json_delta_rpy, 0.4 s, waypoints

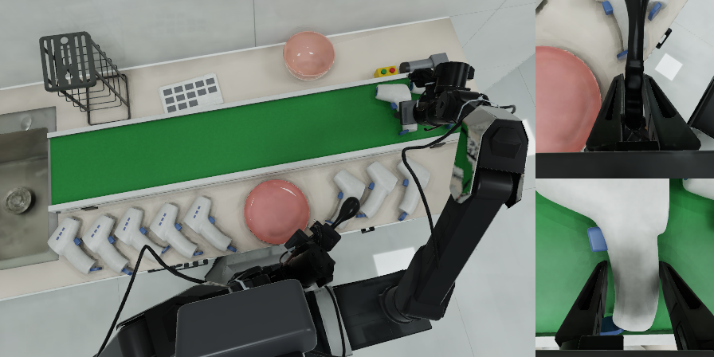R 438 -480 68, 40 -2 -92, -8 -100 -1, 41. L 170 -164 107, 39 -61 -69, -83 -55 2, 15. Camera 148 -30 855, 24 -6 -97, -22 -97 0

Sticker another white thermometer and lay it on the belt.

{"right": {"position": {"x": 3.1, "y": -4.6, "z": -3.2}, "rotation": {"roll": -0.5, "pitch": -0.8, "yaw": 0.1}, "grip": 0.57}, "left": {"grip": 0.00}}
